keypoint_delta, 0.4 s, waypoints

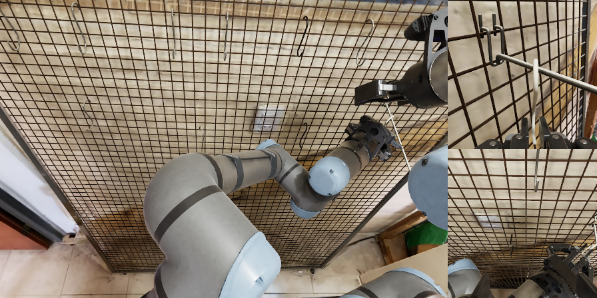R 329 400 398, -5 85 53, 100 2 6, 87. L 472 616 489, 71 28 64, 66 2 -75, 15. Camera 1943, 5 83 56, 100 -6 0

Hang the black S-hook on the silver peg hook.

L478483480502500498496500504
